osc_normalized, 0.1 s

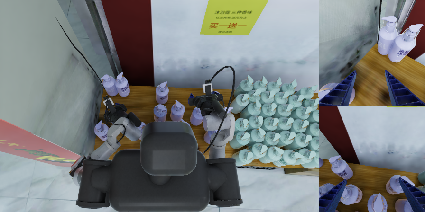R 438 -224 354, 79 12 -60, 15 -99 -1, 103. L 401 265 244, 65 45 -61, 57 -82 0, 58. Camera -40 3 1474, 34 -1 -94, -1 -100 0

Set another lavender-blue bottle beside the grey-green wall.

[0.000, 0.000, 0.000, 0.000, 0.000, 0.000, -1.00, -0.086, 0.026, -0.005, 0.006, 0.004, 0.026, -0.14]
